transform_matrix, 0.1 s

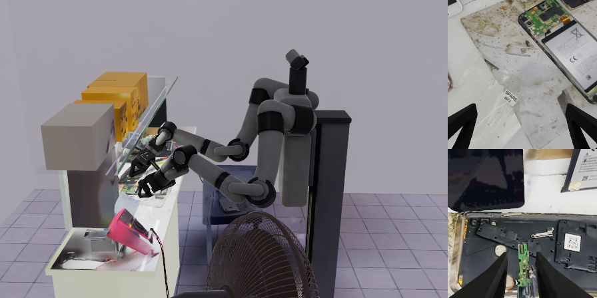R 662 -149 28, 63 -7 -78, -11 -99 0, 27. L 556 94 62, 56 -43 -71, -60 -80 1, 83. Base. Camera 268 1701 810, 1 -94 -34, -100 -1 0
right matrix: 0.772 -0.111 0.625 0.662 -0.086 -0.994 -0.070 -0.149 0.629 0.001 -0.777 0.028; gripper: 0.027
left matrix: 0.573 -0.601 0.557 0.556 -0.419 -0.799 -0.432 0.094 0.704 0.014 -0.710 0.062; gripper: 0.083
base: 0.000 0.000 0.000

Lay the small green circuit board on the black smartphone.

right matrix: 0.774 -0.108 0.624 0.663 -0.089 -0.994 -0.062 -0.148 0.627 -0.008 -0.779 0.023; gripper: 0.026
left matrix: 0.563 -0.605 0.563 0.557 -0.422 -0.796 -0.435 0.092 0.711 0.007 -0.703 0.068; gripper: 0.085
